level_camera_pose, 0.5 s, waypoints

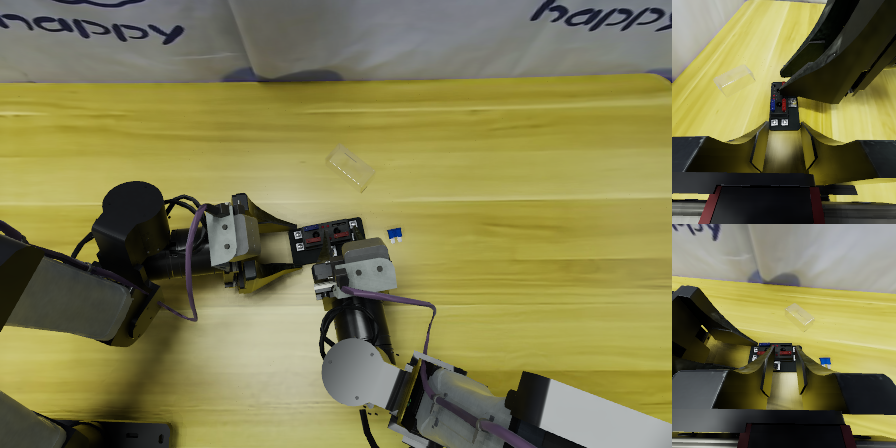R 1 583 122, -18 13 97, 98 2 18, 32. L -66 612 115, 96 24 16, 17 0 -99, 50. Camera 629, -1 97 23, 100 1 0
R500646281482513597598502518032 L484653279596524516517500401050

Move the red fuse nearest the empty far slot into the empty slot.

R501648280482515597598500518033 L483653280595525519519500402035
